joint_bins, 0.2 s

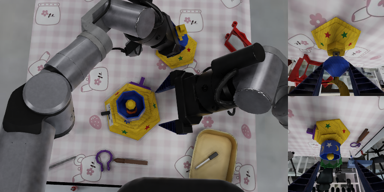R joints -43 -44 26 -115 -82 85 52, 307 -24 163, -5 55 -84, -99 -12 -1, 82. L joints -85 18 -77 -34 113 50 -42, 526 -77 72, 15 -48 -86, 95 32 -1, 54. Camera 162 15 968, 21 1 -98, 3 -100 0

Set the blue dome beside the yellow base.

139 118 115 134 118 124 113 193 125 134 127 117 127 128 120 34
